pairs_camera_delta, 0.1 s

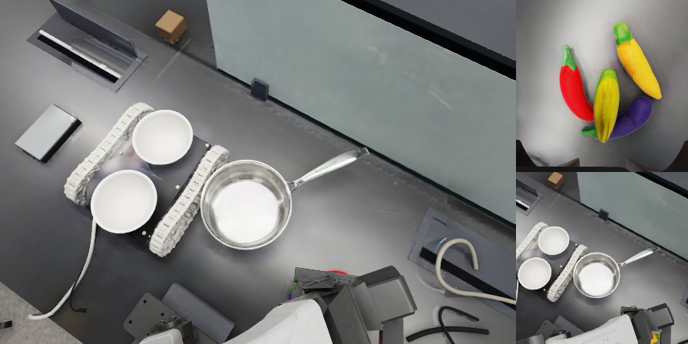R 70 225 538, 17 34 92, -14 94 -32, 52. Camera 668, 2 -32 -95

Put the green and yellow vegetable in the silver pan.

position x=+8 y=-1 z=-5 rotation rx=+0.0 ry=+2.5 rz=+3.9 grip=-1
